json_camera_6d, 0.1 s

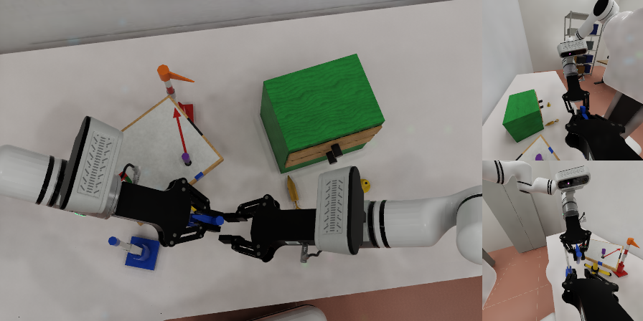R -14 97 702, -87 8 49, 15 -90 42, 25. L -39 82 667, 85 26 45, -16 95 -26, 12. Camera 935, 0 -26 -97
{"right": {"position": [-0.014, 0.097, 0.702], "rotation": [-0.473, -0.438, -0.764, 0.153, -0.895, 0.419], "gripper": 0.025}, "left": {"position": [-0.039, 0.082, 0.667], "rotation": [0.498, -0.149, -0.855, -0.157, 0.954, -0.257], "gripper": 0.012}}

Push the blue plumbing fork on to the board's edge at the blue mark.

{"right": {"position": [-0.014, 0.097, 0.702], "rotation": [-0.472, -0.439, -0.764, 0.155, -0.895, 0.418], "gripper": 0.026}, "left": {"position": [-0.028, 0.079, 0.665], "rotation": [0.499, -0.207, -0.841, -0.157, 0.933, -0.323], "gripper": 0.000}}
